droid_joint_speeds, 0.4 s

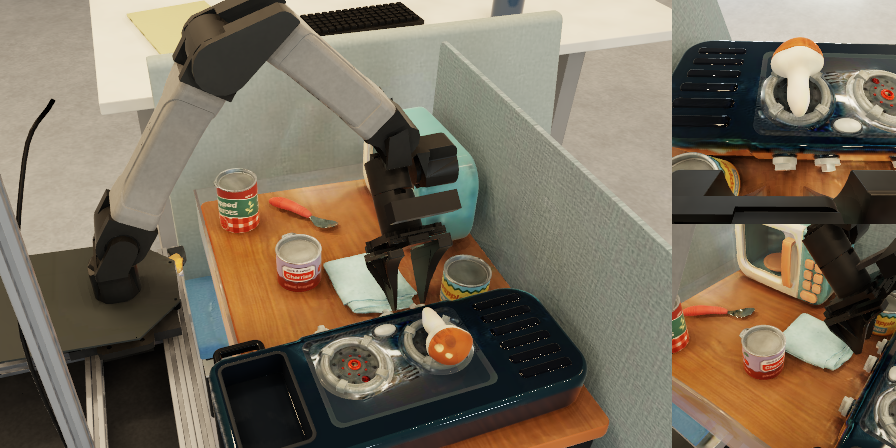R joints -1 122 77 -43 46 86, 379 -101 22, 1 -72 -69, -100 -2 1, 41. Camera 52 -715 692, 26 74 -62, 95 -33 1

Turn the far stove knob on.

[0.00, 0.00, 0.00, 0.00, 0.00, 0.00, 0.44]
